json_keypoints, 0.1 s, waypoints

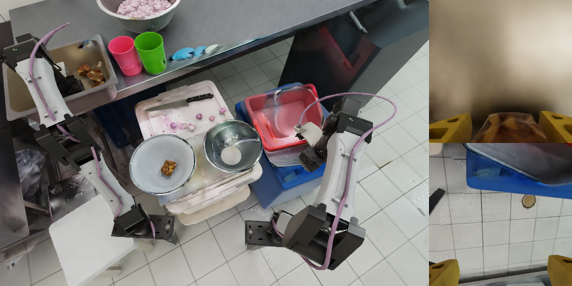R 211 -330 182, 15 -13 -98, 56 -80 19, 60. L 371 485 219, 22 13 -97, 51 -86 0, 47. Camera -100 -28 840, 46 3 -88, 6 -100 0
{"right": {"points": [193.5, -314.7, 299.2, 188.7, -298.1, 173.9, 233.7, -362.5, 189.2]}, "left": {"points": [344.5, 469.5, 335.2, 387.7, 456.9, 219.1, 353.6, 513.9, 219.2]}}

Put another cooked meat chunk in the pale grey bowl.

{"right": {"points": [193.0, -314.9, 299.1, 188.3, -298.3, 173.8, 233.5, -362.3, 189.1]}, "left": {"points": [343.4, 468.6, 335.7, 374.8, 476.1, 219.7, 364.5, 493.3, 219.8]}}
